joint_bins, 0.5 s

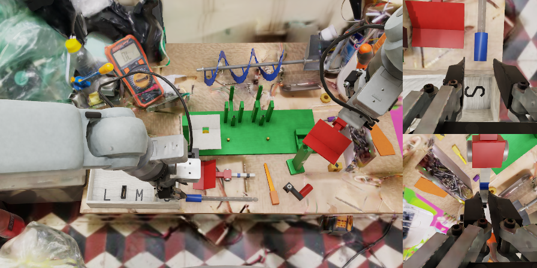R joints 68 72 -140 107 23 -5 -20, 468 -255 221, 23 -8 -97, 63 77 8, 8. L joints -13 -46 88 -100 -41 32 19, 343 91 60, 1 -31 -95, -100 -1 -1, 29. Camera 103 46 844, 44 1 -90, 1 -100 -1

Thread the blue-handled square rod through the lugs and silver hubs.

118 135 148 112 114 138 120 0 118 123 141 127 118 124 120 82
